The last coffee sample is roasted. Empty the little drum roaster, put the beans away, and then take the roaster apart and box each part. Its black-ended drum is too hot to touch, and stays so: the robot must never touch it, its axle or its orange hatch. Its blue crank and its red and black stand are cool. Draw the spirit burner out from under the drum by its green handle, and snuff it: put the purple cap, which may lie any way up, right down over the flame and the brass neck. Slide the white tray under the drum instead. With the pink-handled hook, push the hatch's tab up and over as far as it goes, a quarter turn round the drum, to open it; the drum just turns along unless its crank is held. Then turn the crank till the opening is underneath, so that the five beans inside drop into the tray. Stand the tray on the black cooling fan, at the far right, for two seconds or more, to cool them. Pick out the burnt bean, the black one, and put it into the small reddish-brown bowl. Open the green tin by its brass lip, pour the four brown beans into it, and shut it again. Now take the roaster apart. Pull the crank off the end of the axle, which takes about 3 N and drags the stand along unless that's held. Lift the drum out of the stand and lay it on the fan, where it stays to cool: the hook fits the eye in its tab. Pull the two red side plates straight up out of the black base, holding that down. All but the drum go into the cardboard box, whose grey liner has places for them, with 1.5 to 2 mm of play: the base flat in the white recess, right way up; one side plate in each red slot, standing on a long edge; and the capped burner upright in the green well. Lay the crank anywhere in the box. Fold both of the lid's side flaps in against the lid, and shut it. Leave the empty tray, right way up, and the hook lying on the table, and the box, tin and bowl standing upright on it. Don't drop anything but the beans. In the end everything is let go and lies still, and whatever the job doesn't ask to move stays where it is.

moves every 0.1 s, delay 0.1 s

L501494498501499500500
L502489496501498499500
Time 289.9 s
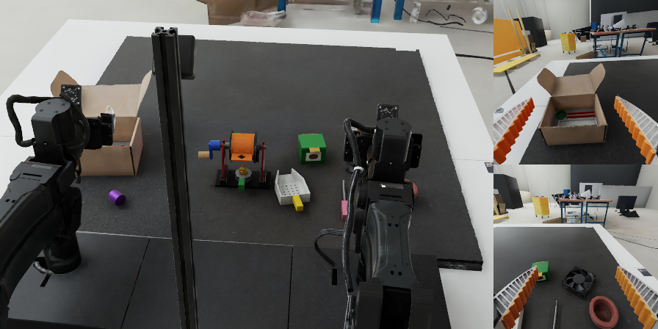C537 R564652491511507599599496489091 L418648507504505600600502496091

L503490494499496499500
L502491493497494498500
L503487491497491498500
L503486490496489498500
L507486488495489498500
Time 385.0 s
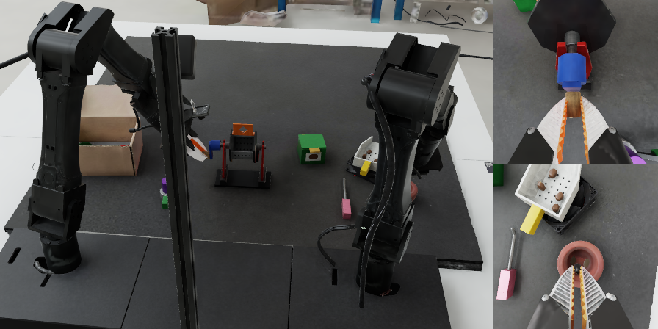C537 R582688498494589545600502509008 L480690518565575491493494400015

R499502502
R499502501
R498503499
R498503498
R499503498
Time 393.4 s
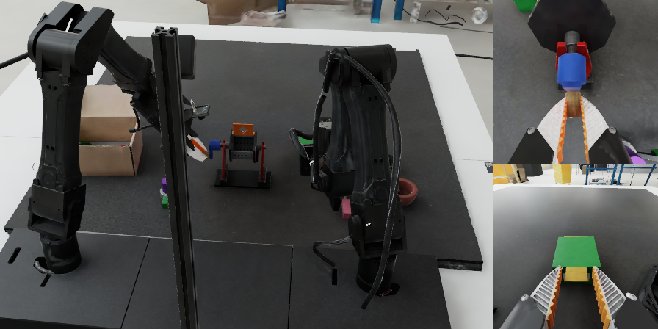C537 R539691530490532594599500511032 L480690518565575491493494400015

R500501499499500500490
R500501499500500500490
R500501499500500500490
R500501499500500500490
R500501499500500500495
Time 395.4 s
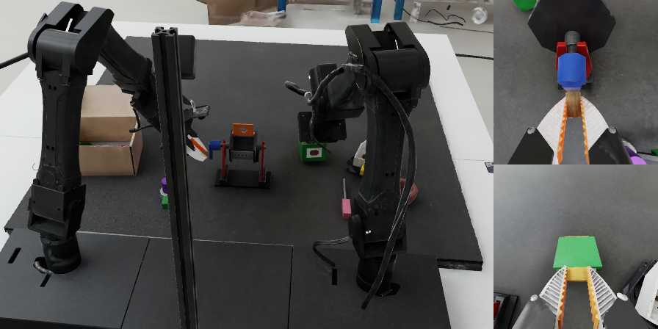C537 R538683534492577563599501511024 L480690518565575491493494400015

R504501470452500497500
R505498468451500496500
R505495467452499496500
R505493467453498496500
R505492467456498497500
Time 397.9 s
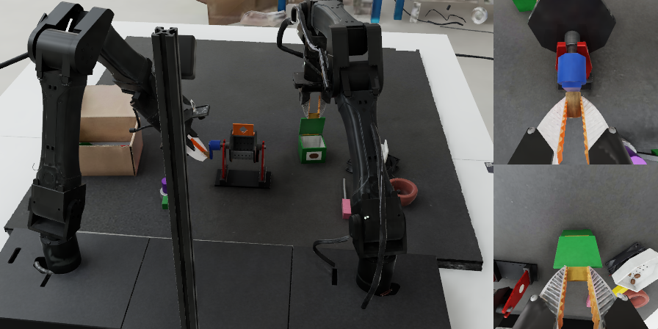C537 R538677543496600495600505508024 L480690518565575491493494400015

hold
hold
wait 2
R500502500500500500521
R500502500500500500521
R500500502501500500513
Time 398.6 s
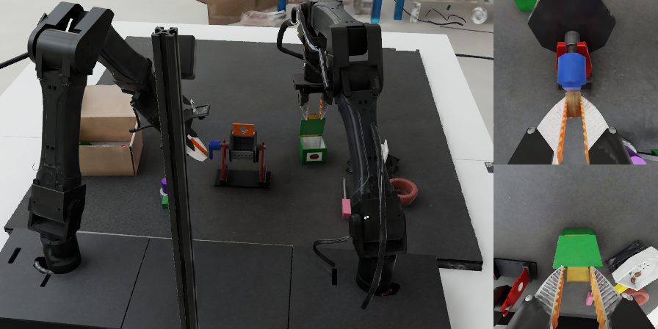C537 R538678542496600493600505508044 L480690518565575491493494400015

R500498504
R500498504
R500498504
R500498503
R500498503
R499498503
R500498503
R500498503
R500498503
R499498503
R500498503
R500499503
R499499503
R499499503
R499499503
R499499503
R499499503
R500499502
R500498502
R500499501
R500499501
R500499501
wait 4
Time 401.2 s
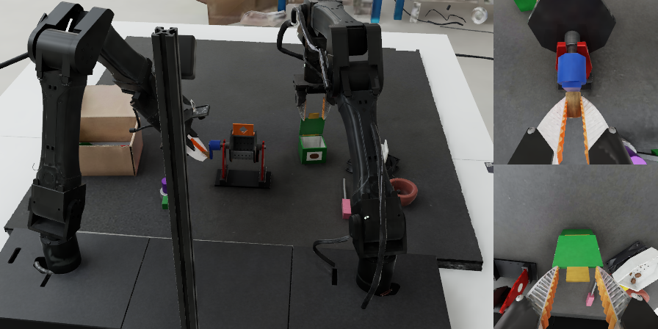C537 R538678542496600494600505508044 L480690518565575491493494400015

hold
hold
hold
R500480499504500500500
R500461499509500501500
R500454502513501501500
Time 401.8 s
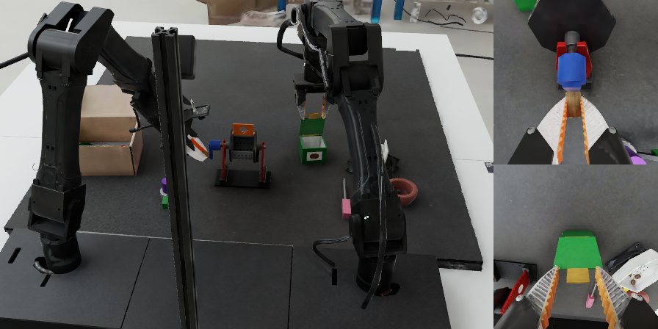C537 R538676543495600497600505508044 L480690518565575491493494400015

R500454504515502502500
R505468505516505499500
R510484504514507497500
R514494500516510496500
R516494500519512496500
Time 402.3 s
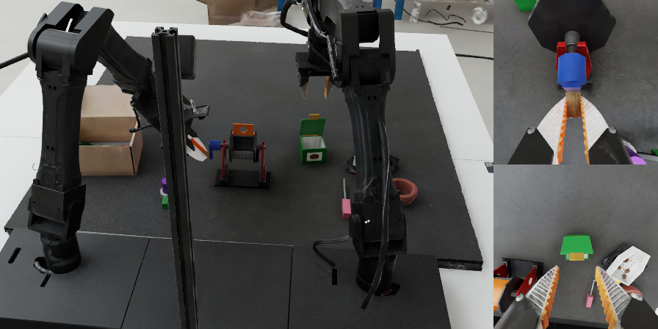C537 R539665542495599514600504507044 L480690518565575491493494400015

R520491497524514497500
R522486498529516497500
R526485495533519497500
R528485493535520497500
R531487490537521497500
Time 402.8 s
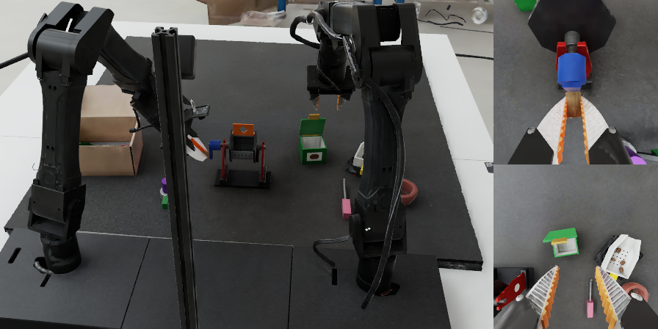C537 R546665530502592538600500493044 L480690518565575491493494400015

R533488489539522497500
R533494488540523497491
R533498488540523498491
R530503490539522498494
R528504491537520499500
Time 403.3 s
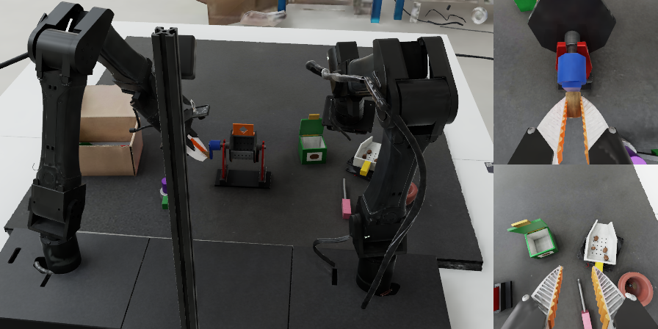C537 R557672515517573566596502473035 L480690518565575491493494400015

R520507495531515499500
R512508497525511500500
R507502501521508500500
R506500502517507501500
R504508500506504500500
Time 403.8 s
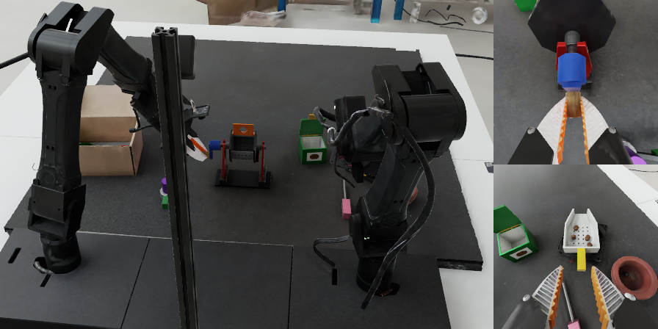C537 R562682507526558577593507464034 L480690518565575491493494400015

R502516496496502500500
R502513497495502500500
R501509498497502500500
R500505499
R500505499
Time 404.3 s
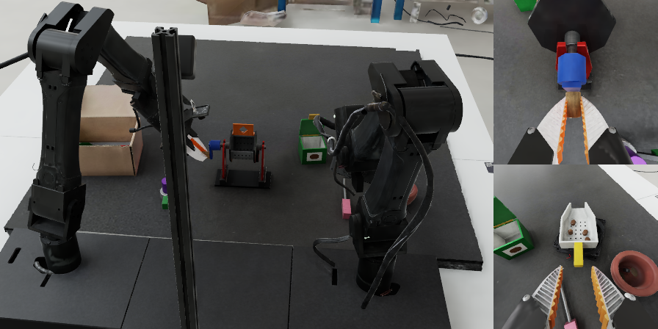C537 R562685506526559576593506463034 L480690518565575491493494400015

R501504499
R502504499
R502503500
R502502500
hold
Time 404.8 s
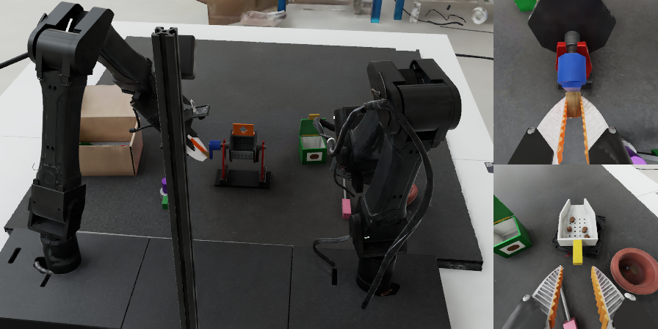C537 R563686506527561575592506462034 L480690518565575491493495400015

R501498501
R501497502
R500498502
R499498502
R499498502
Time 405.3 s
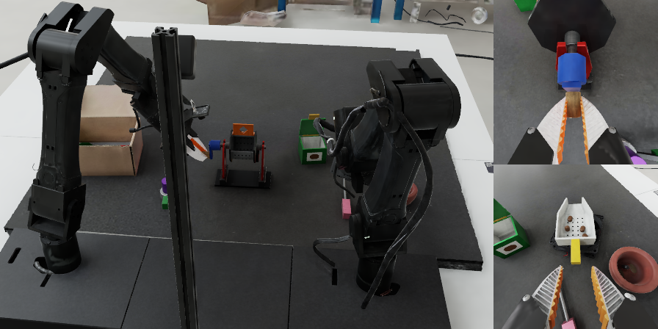C537 R563686506528560575592505461034 L480690518565575491493495400015

R499498502
R499498502
R499498502
R499498502
R499498502
R499498502
R499498502
R500499501
R500499501
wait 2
R502504504499499500500
R504508508
R504507517501497501500
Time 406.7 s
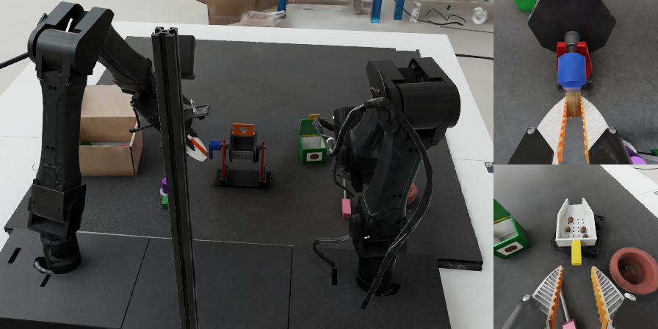C537 R563688506528561574592505461034 L480690518565575491493495400015

R504502526505496501500
R504500528507496501500
R504502526506496501500
R503505514503498500500
R503507505501499500500
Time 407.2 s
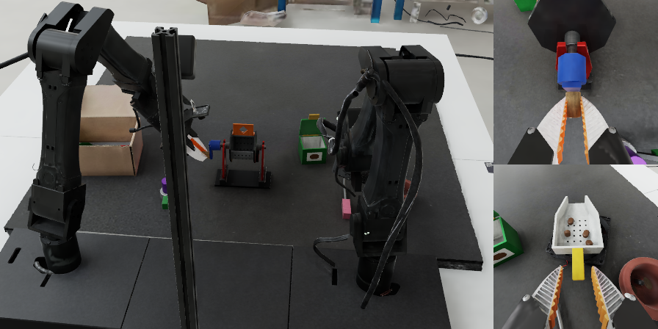C537 R565692513527561574592505461034 L480690518565575491493495400015

R501504502
R501502501
hold
hold
hold
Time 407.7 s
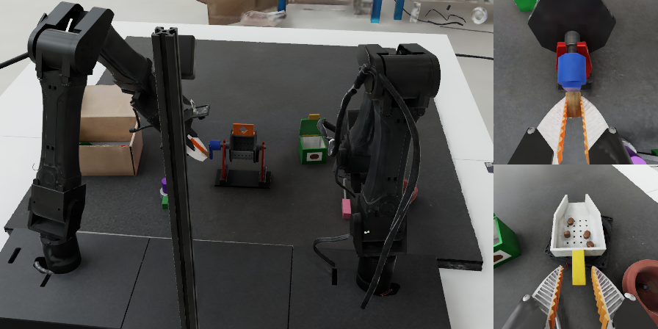C537 R565693514527561574592506461034 L480690518565575491493495400015

hold
R501502499
R500502498
R500503497
R499503497
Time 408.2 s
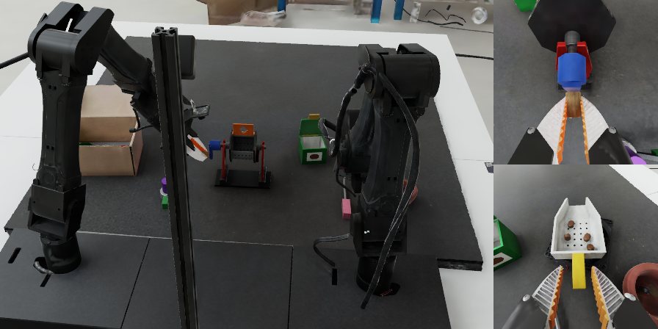C537 R566692514527560575592506462034 L480690518565575491493495400015

R500503496
R500503496
R500503496
R500502497
R500502498
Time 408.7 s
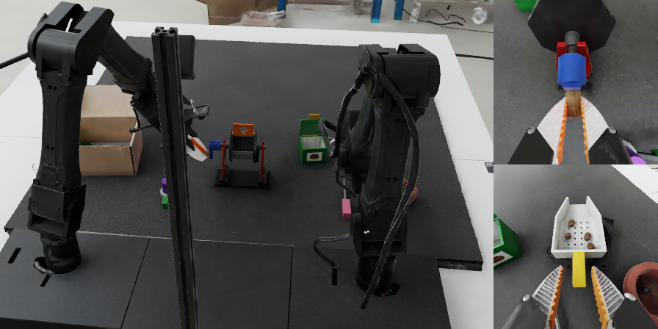C537 R566693514526560575593506463034 L480690518565575491493495400015

hold
hold
hold
R500501499500500500466
R500501499500500500466
R500500500500500500487
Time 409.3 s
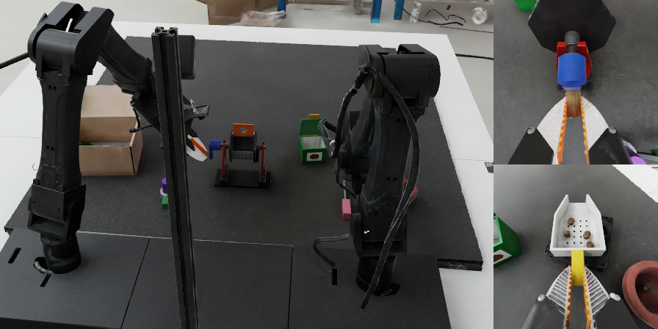C537 R566693513527561575593506463014 L480690518565575491493495400015

R500500500500500500487
R500500500500500500487
R500494498
R500487497
R498481493497498500490
R496476489496496500490
R482486475491487499490
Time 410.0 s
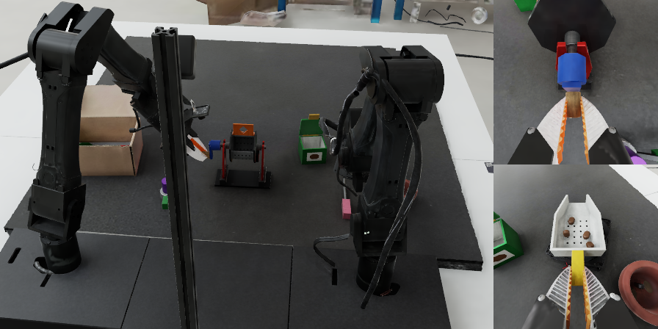C537 R565689512526561575593506464014 L480690518565575491493495400015

R469499461487478499490
R458507457484471498490
R452509458483467498490
R449495480488468499490
R447483497494469500490
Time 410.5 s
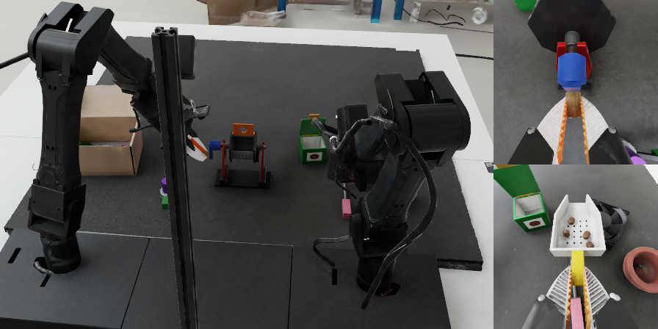C537 R552686501504568573600502492014 L480690518565575491493495400015

R459480510498478500490
R470474520504485500490
R483480516504492500490
R490486510503495500490
R492486508503497501490
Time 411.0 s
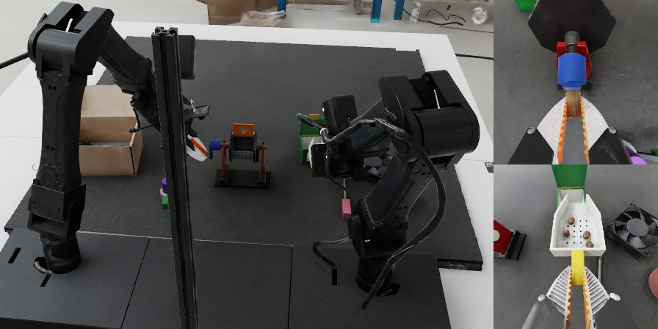C537 R543684502492571570600501510014 L480690518565575491493495400015

R492485509503497501490
R493485509503497501490
R493485509503497501490
R494488507503498501490
R496493503
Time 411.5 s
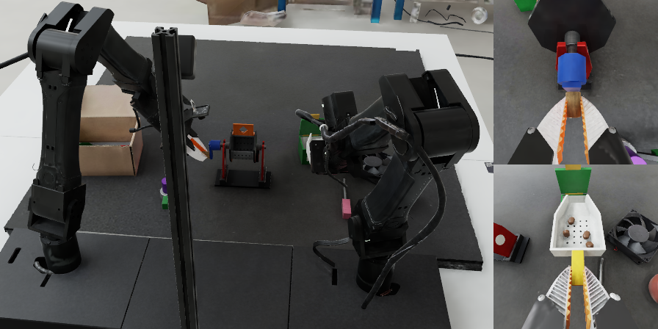C537 R541681504490569572599502512014 L480690518565575491493495400015

R498497500
R499497500
R500497501
R500497501
R500497501
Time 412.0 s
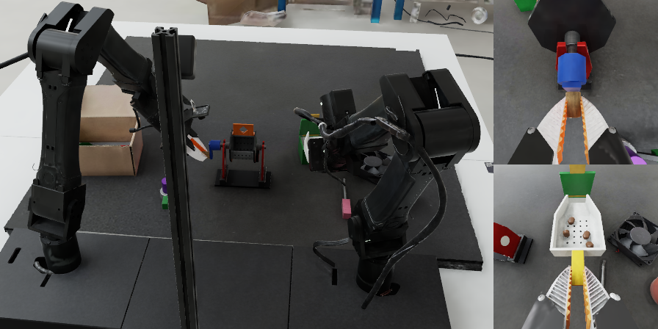C537 R541681504490569572599502513014 L480690518565575491493495400015

R500498501
hold
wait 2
R503501500496501500490
R506503499493501500490
R507504497487501499490
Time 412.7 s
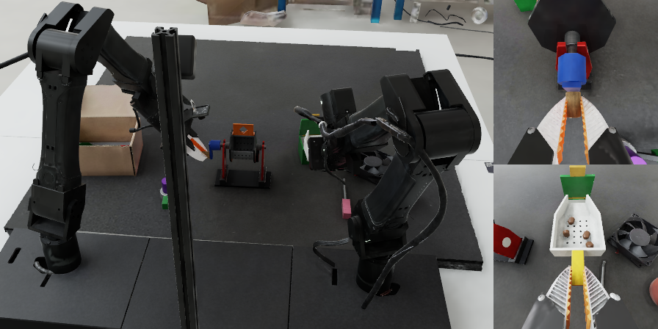C537 R540679505489569572599502513014 L480690518565575491493495400015

R507508493482500498490
R507510492479499498490
R507510490477499498490
R507509490477500498490
R506508490477500498490
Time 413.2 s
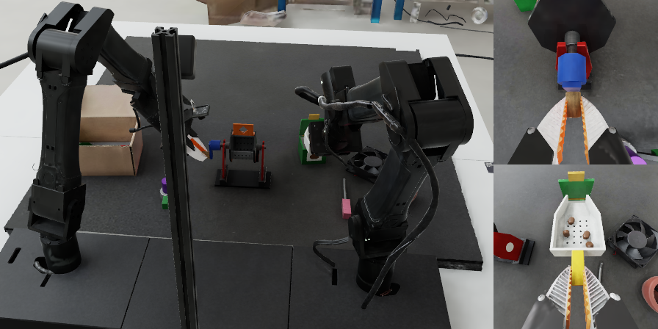C537 R541676508490579560599503513014 L480690518565575491493495400015

R506508488476500498490
R506508487476500498490
R506508487475500497490
R506508486475500497490
R506508486475500498490
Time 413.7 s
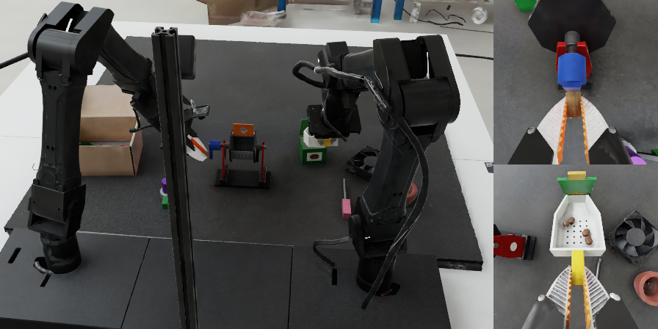C537 R541672510491589544599504512014 L480690518565575491493495400015

R507508485474501498490
R507507486473501498490
R507506486473500498490
R507506485472500498490
R507506483472500498490
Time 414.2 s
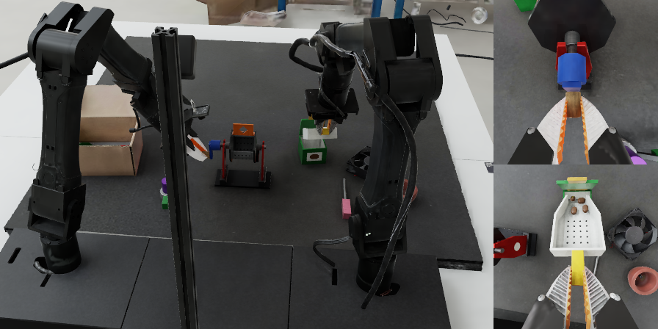C537 R540668515492596526599505512014 L480690518565575491493495400015

R507506482471501498490
R507505481470501498490
R507504481470501498490
R507502480470500498490
R507502479472500498490
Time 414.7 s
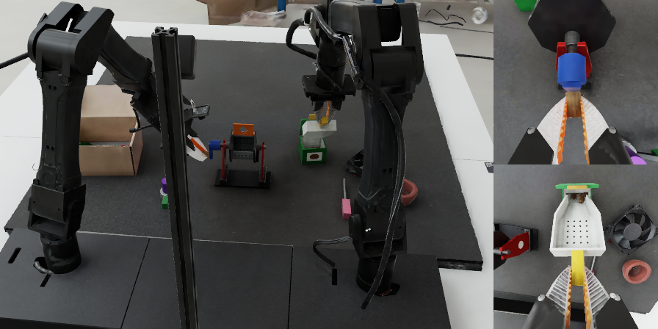C537 R540665519494600507599506511014 L480690518565575491493495400015

R507503479474500498490
R504506489482500498490
R502509500490500499490
R502511498492500499490
R503512492491500499490
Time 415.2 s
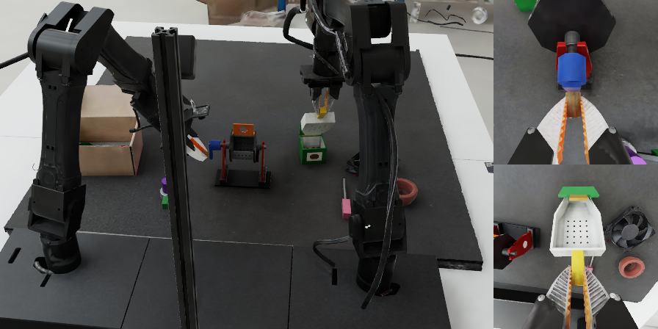C537 R539662523494600501599506511014 L480690518565575491493495400015

R504513489491500499490
R504514488490500499490
R504514488490500499490
R504514488490500499490
R504512488491500499490
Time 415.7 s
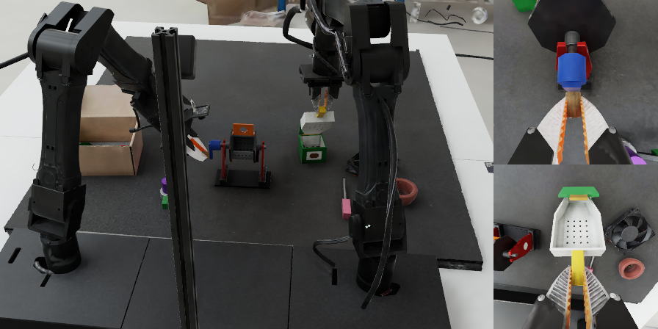C537 R539664523495600498599506511014 L480690518565575491493495400015

R504507489493500499490
R503503492495501499490
R503502494497501500490
R502502497
R502501499
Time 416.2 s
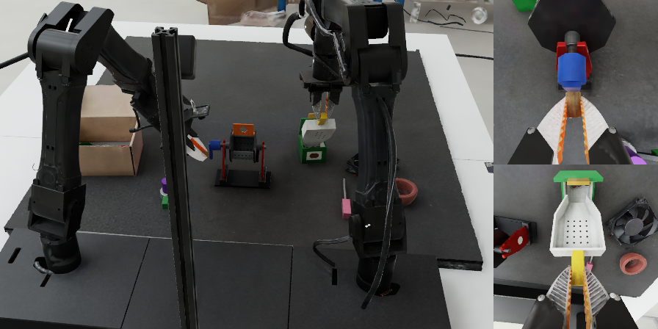C537 R540665521495600493599505511014 L480690518565575491493495400015

hold
hold
hold
hold
hold
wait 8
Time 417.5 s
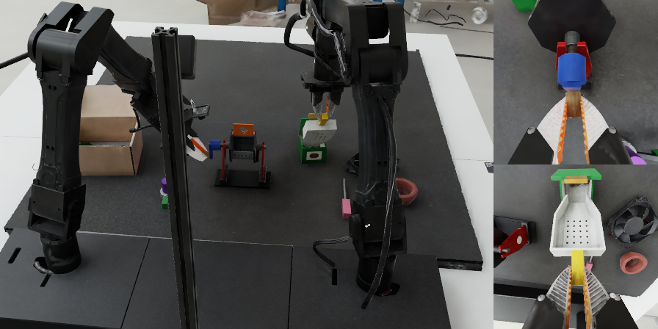C537 R540665520495600492599506510014 L480690518565575491493495400015

hold
R499493501506500500490
R499486502513500501490
R498483503520500501490
R496479507526500500490
R495478510534500500490
R494479512540501501490
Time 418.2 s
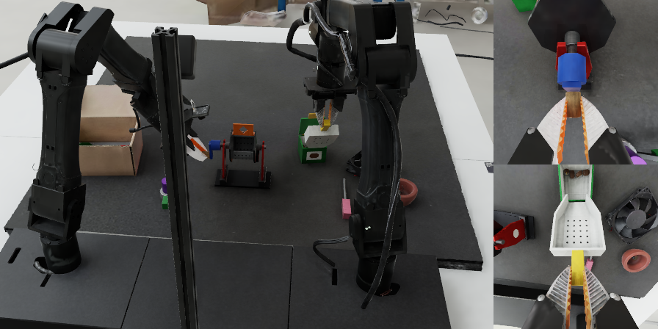C537 R541666514494600502599506511014 L480690518565575491493495400015

R495482506542502502490
R497482505543502502490
R500475506537502502490
R501468507532501501490
R503449541532495504490
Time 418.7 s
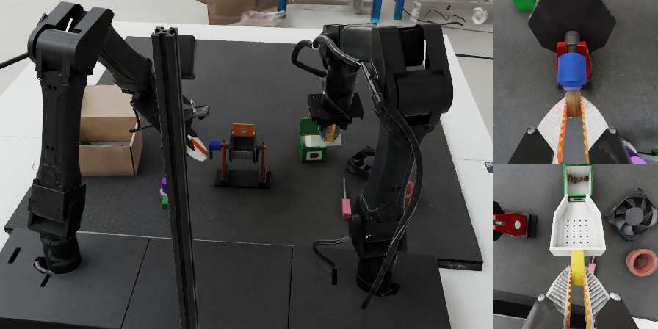C537 R541665503492595531599505513014 L480690518565575491493495400015

R507438568533489505490
R512440595536485505490
R514443611539483505490
R513458611537481503490
R513466609537481502490
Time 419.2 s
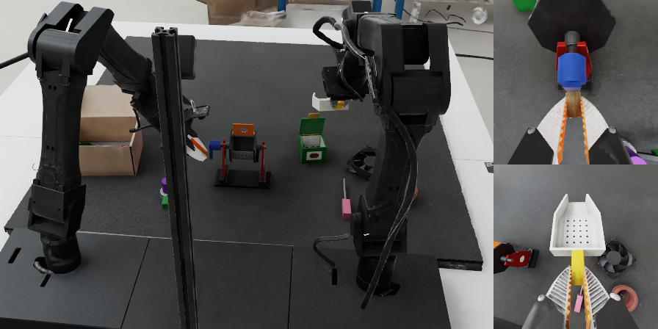C537 R549656526482584551597506524014 L480690518565575491493495400015

R513478604537482501490
R513487600537484501490
R511509585533486500490
R510526573529488500490
R509523568530490499490
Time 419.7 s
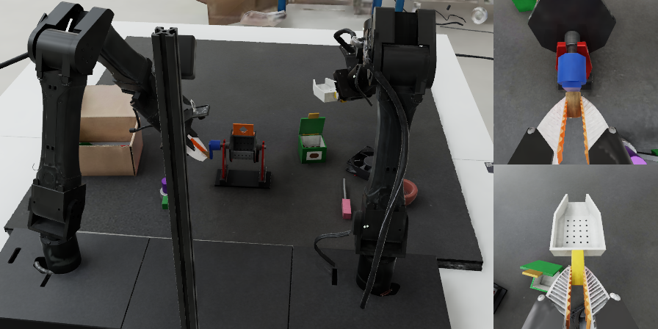C537 R555672552470573562592505538014 L480690518565575491493495400015

R508519566530491499490
R507515557527493499490
R507511549524494498490
R505507536519496498490
R503506528516497498490
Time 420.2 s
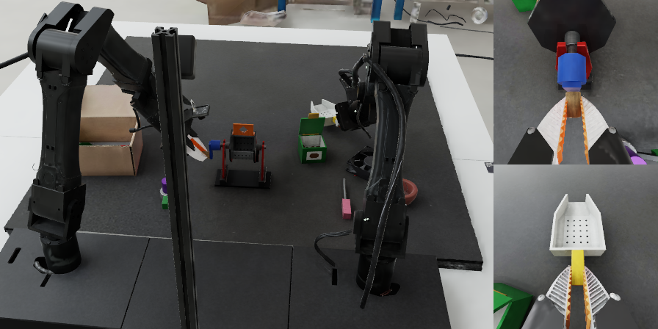C537 R557696561465568565590504543014 L480690518565575491493495400015

R503502521511498499490
R502503515506499499490
R502501512504499499490
R502500511503500499490
R502500511503500499490
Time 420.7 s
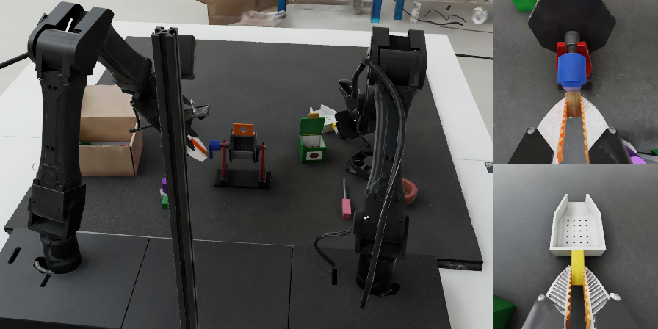C537 R558699563465566566589503545014 L480690518565575491493495400015

R502499510503500499490
R502499510503500499519
R502499509503500499519
R502499508503500499516
R502491509504500499500
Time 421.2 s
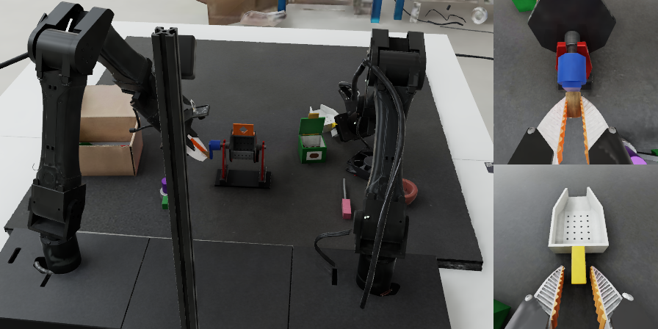C537 R558701563464567565589504545031 L480690518565575491493495400015

R502490509504500499500
R502491507504500499500
R502493505503500499500
R501495504
R501495504
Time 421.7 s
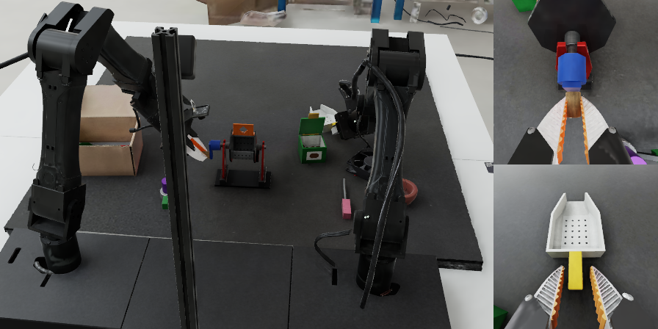C537 R558700565464566567589503545031 L480690518565575491493495400015

R501495503
R501496503
R501496503
R501497502
R501497501
R501498501
R500498501
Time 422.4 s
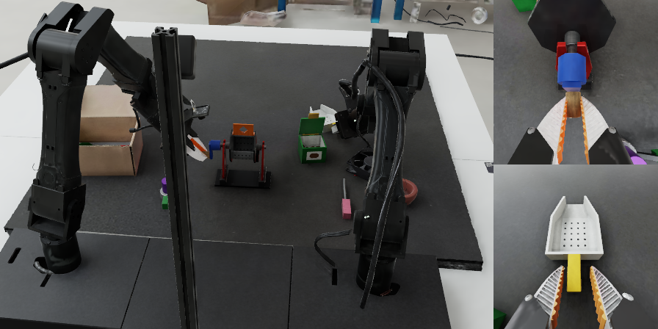C537 R558699565465565567589502545031 L480690518565575491493495400015

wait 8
R501480498
R501462495501500500500
R503446492499503500500
R504436489496506499500
R492442479487510498500
R478454470478514498500
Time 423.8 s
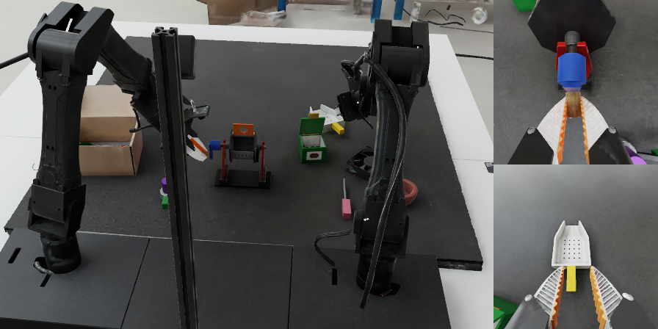C537 R560680566470563571591497542031 L480690518565575491493495400015

R466466458470519497469
R459473450465523496469
R464491448463524495488
R472505449463524493500
R481511454468520494500
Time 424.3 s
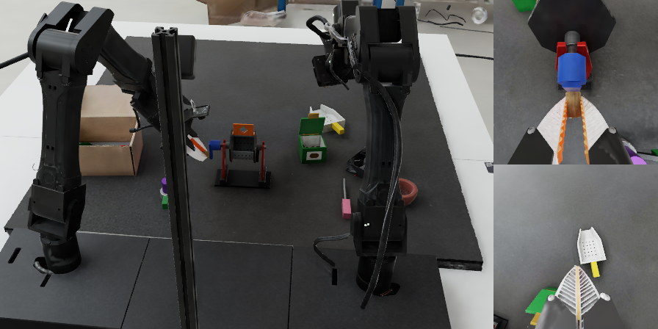C537 R543664560484581557597502524000 L480690518565575491493495400015

R485513460473516494500
R490520471479511497500
R492521480485506500500
R496520485488504501500
R498519486490503500500
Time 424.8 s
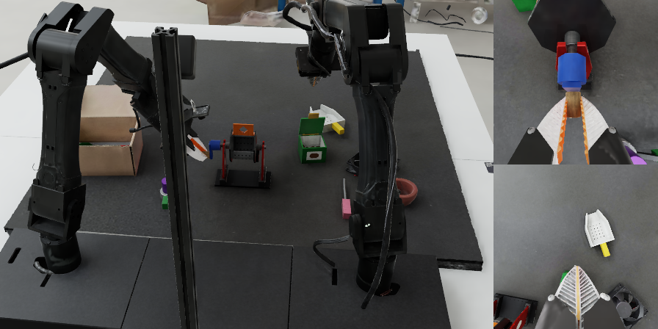C537 R538662556491588547599502514000 L480690518565575491493495400015

R498517487491502500500
R498517487491502500500
R498517487491501500500
R498517487491501500500
R498515488492501500500
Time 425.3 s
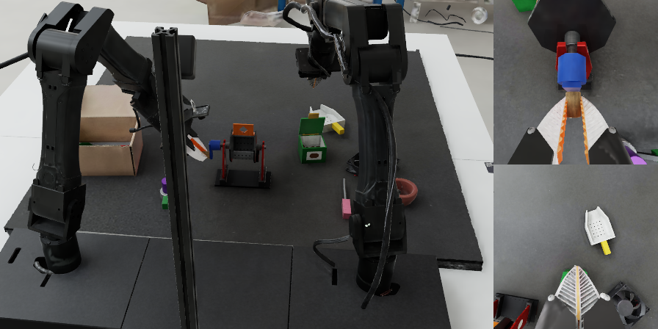C537 R538664555492589544599503513000 L480690518565575491493495400015

R497510491494501500500
R497504495
R498501498
hold
hold
